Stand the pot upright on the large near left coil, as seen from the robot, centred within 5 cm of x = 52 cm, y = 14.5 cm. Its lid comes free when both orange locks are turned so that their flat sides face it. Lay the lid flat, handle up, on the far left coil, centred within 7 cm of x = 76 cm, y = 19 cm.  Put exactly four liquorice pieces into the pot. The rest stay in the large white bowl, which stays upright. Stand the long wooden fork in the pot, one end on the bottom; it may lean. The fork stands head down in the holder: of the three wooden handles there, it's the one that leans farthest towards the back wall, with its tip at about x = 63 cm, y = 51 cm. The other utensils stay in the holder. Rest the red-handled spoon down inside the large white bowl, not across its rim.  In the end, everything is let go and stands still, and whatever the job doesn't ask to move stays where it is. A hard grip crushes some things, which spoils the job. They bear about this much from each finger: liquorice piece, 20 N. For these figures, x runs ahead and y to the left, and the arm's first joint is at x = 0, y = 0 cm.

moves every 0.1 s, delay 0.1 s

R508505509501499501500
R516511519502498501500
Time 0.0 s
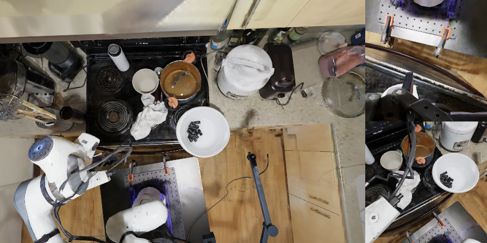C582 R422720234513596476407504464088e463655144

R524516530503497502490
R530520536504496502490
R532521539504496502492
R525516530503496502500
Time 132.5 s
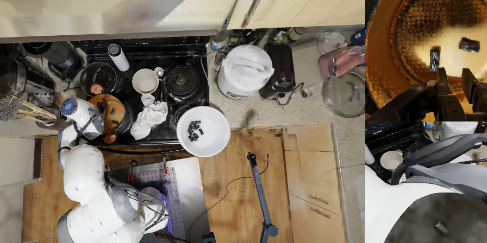C582 R395777295501600503519497598023e444651205

R543463486497506501500
R549480485497507501500
R538491484496505501500
R537495483496505502500
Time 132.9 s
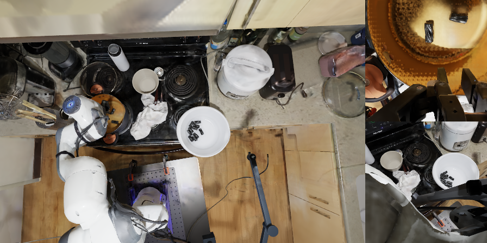C582 R408768294502600503526496596023e447648195

R538496483497506502500
R544496483497507502500
R535495485498505502500
R536494485498505503500
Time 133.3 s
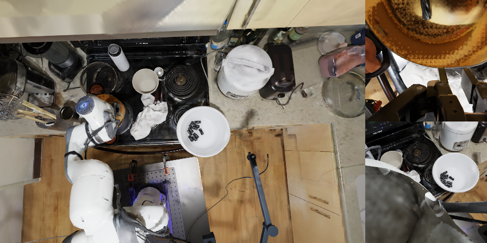C582 R420769292502600502534498594023e448647191

R537495486499506503500
R543495486499507503500
R533495488499505503500
R533495488500505503500
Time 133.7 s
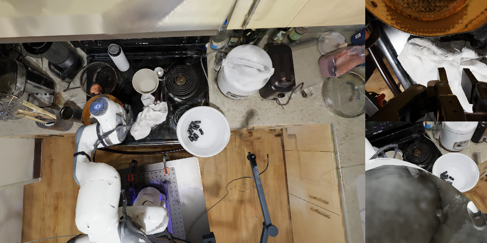C582 R432769290502600501541498591023e450647187

R535496488500506503500
R541496488500507503500
R532496490500505503500
R534496490501505503500
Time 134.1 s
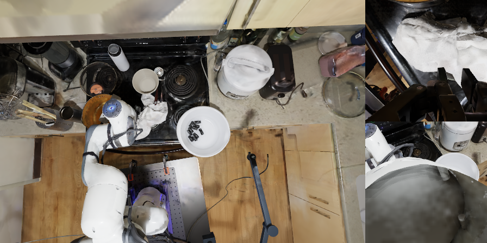C582 R443769288502600500548499588023e451646184

R535496490501506503500
R541497490501507503500
R532496491501505502500
R534497491501505502500
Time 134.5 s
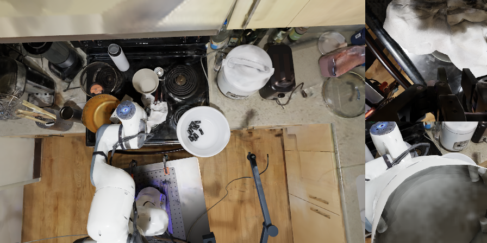C582 R455769287501600501555499583023e453646182

R536497491501505502500
R542497491501506502500
R534497492501504502500
R535497492501505501500
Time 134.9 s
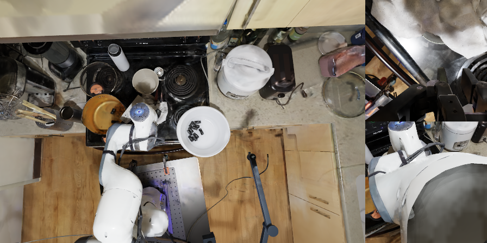C582 R466770285500600501562500579023e454646182

R537497492501505501500
R543497491501506501500
R535497493501504500500
R537497493500504500500
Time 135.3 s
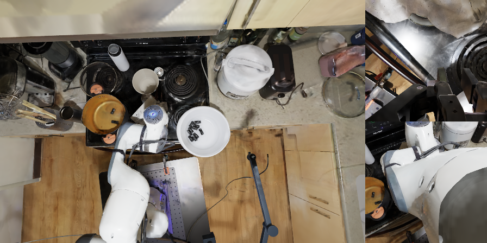C582 R477770284499600501568500574023e455646181

R539498493500505500500
R545498493500506500500
R537498496500504500500
R539498497500504501500
